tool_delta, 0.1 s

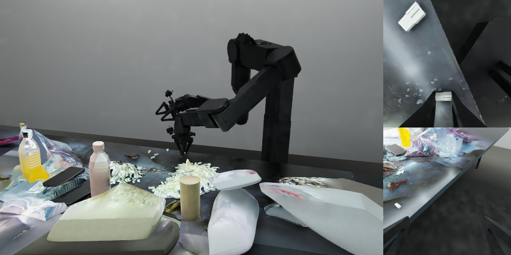R -161 685 2049, -87 39 -31, -34 -2 94, 99. L -38 799 1845, 0 100 0, 67 0 74, 20. Camera 811, 0 34 94, 100 0 0

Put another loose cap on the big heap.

R499498500 L498499498500500500497
